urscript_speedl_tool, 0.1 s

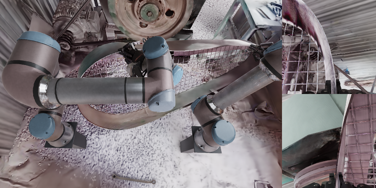R 706 686 674, -77 5 64, -19 94 -30, 8. L -80 545 496, -69 31 66, -8 -93 36, 9. Camera 1447, 2 90 44, 100 -2 0

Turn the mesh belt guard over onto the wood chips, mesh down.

speedl(in_tool([-0.006, -0.016, -0.005, -0.11, -0.01, 0.04]), a=5) # right
rq_move(255) # right
speedl(in_tool([0.023, -0.021, -0.027, 0.08, 0.03, 0.01]), a=5) # left
rq_move(255) # left
